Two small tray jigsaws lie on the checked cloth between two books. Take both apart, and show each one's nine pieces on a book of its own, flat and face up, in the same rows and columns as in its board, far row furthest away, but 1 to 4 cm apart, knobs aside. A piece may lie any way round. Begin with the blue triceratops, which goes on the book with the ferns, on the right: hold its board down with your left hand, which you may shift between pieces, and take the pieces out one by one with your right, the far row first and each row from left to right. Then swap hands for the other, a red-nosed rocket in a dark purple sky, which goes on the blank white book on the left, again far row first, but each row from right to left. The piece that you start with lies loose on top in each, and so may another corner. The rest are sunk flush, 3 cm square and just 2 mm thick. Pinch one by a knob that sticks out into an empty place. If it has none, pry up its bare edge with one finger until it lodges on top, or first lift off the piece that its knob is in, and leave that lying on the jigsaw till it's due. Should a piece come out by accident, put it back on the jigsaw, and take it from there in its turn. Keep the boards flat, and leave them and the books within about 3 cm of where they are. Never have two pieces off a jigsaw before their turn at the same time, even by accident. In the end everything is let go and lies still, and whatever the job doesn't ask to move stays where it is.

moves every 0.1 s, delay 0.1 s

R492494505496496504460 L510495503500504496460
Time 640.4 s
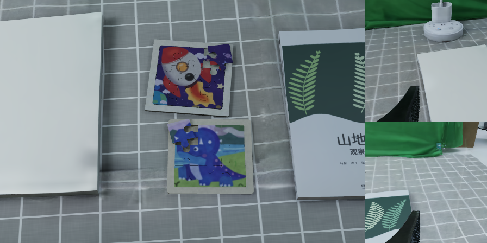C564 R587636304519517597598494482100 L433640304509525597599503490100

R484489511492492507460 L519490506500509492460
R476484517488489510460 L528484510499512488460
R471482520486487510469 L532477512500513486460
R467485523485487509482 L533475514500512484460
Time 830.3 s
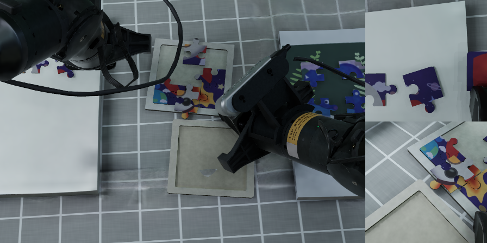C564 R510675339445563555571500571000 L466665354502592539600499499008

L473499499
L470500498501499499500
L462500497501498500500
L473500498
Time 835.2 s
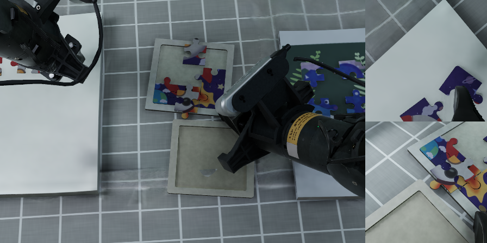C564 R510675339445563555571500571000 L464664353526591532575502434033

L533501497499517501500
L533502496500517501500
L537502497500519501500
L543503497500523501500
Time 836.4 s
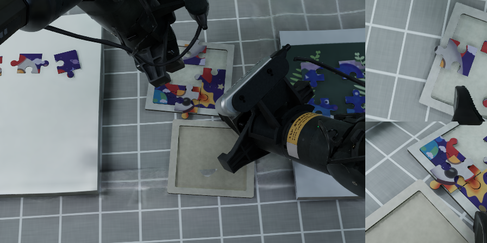C564 R510675339445563555571500571000 L494667354538592513523504403033

L516504494499515501500
L514504494499514501500
L512503494499512500500
L510504494499511500500
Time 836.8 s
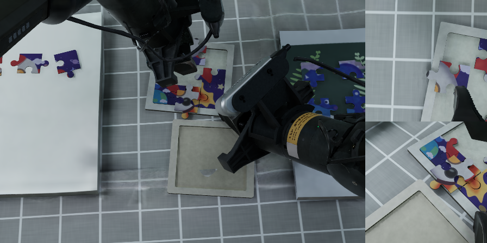C564 R510675339445563555571500571000 L498668354539592507508505400033

L509505494499512500500
L509506493499513501500
L508505493499511501500
L507503493499508500500
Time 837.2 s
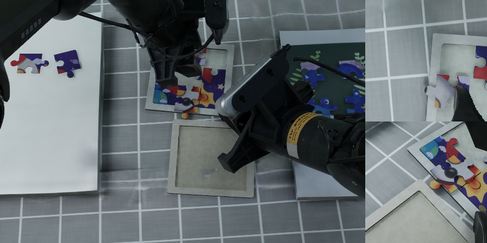C564 R510675339445563555571500571000 L501671354539592502494505400033

L505501494499504500500
L504499495
L503499495
L503499495
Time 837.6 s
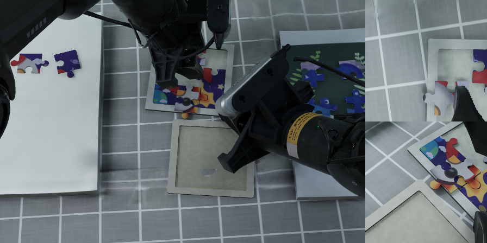C564 R510675339445563555571500571000 L501671354539592501491505400033

L503499495
L503499495
L502499497
hold
hold
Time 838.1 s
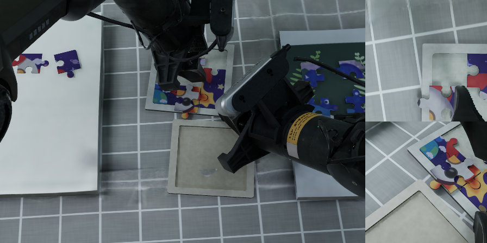C564 R510675339445563555571500571000 L502671353539592500490504401033

hold
hold
L500504499499500500481
L499507498499500501481
L499510498498500501490
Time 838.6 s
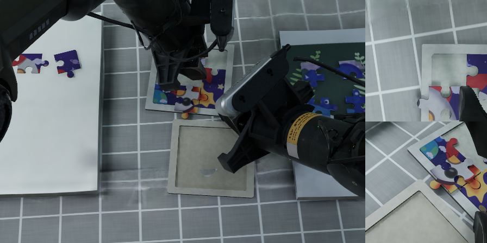C564 R510675339445563555571500571000 L502671352539592499490504401021

L499513497497500502500
L499514497497500502500
L499513497
L499511498
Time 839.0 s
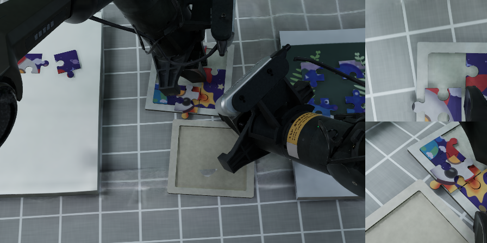C564 R510675339445563555571500571000 L502674352538593497490501400016

L499508498
L499507498
L499507498
L499507498
L498506499
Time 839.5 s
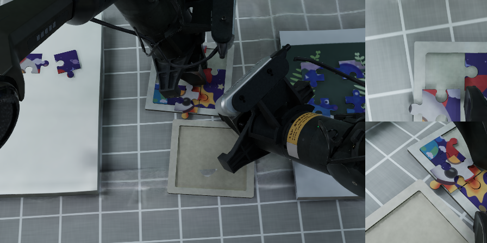C564 R510675339445563555571500571000 L502675351537593496490500401016

L499505499
L499503500
L500502500
hold
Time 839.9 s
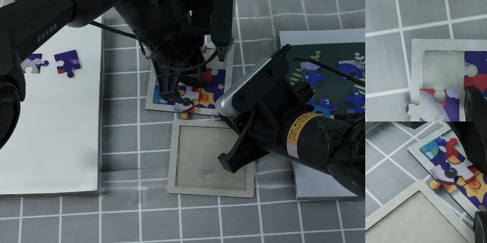C564 R510675339445563555571500571000 L502676351537593496490500400016

hold
L500501500499500501490
L500501500499500501490
hold
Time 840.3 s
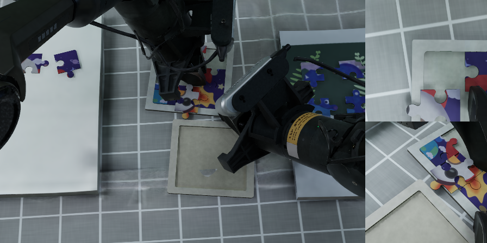C564 R510675339445563555571500571000 L502676351537593497490500400009

hold
L500496500500500500500
L500492501501500499500
L501484502503500498500
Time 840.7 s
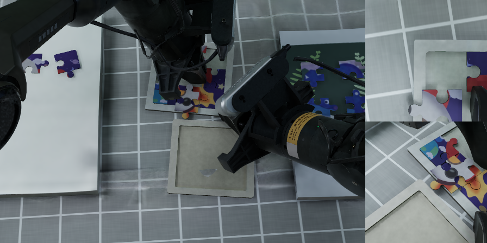C564 R510675339445563555571500571000 L502676351537593497490500400008

L502477504505500498500
L502478503504500498500
L501481503503500498500
L500487502
L500488502
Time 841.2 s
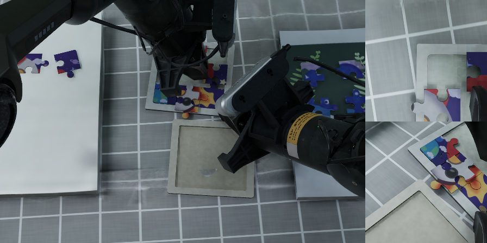C564 R510675339445563555571500571000 L502673352538592498490502401008

L500488503
L500488503
L500490503
L500493503
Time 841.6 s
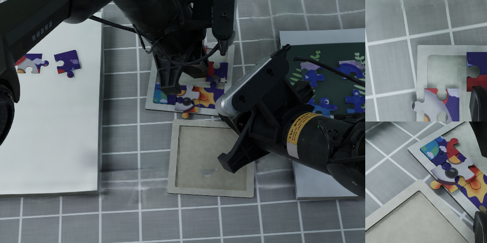C564 R510675339445563555571500571000 L502671352539592499490503401008

L499496502
L499498501
hold
hold
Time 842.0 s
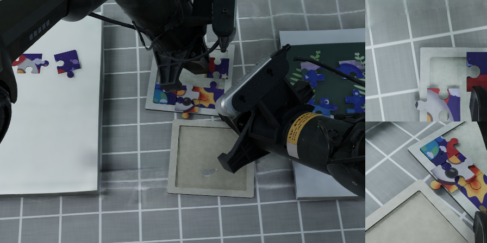C564 R510675339445563555571500571000 L503670352539592500490504401008

hold
L487494499500498500500
L473487497500496500500
L475489496500496501500
L471494493499497501500
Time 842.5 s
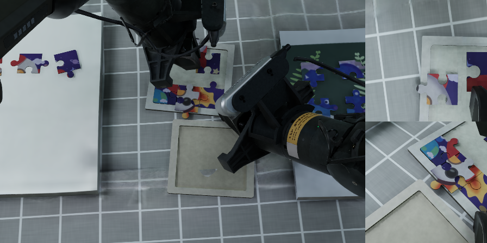C564 R510675339445563555571500571000 L497666353539592503494505400008

L466499490499497501500
L459501488499498501500
L456502490499497500500
L457502491
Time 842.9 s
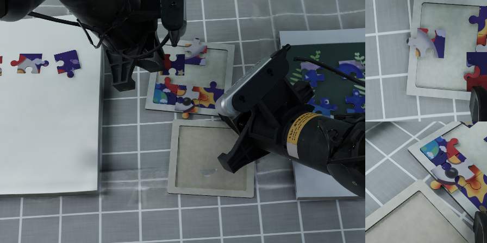C564 R510675339445563555571500571000 L484664349538592502498503400008

L458502491500497500500
L459504491
L459506490500497500500
L461507491
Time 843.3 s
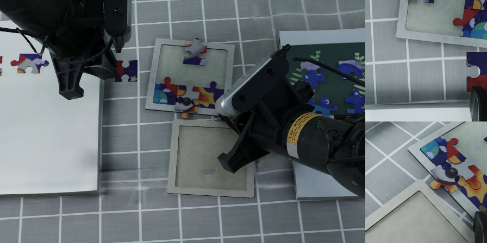C564 R510675339445563555571500571000 L470664346538593503501502400008

L473506493501498499500
L478508494501498499500
L481510494501497500500
L483511494
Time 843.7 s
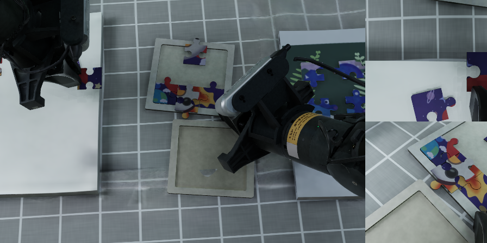C564 R510675339445563555571500571000 L461665344538592504504503400008

L484510495500498500500
L487509496
L490508497500498500500
L494509497
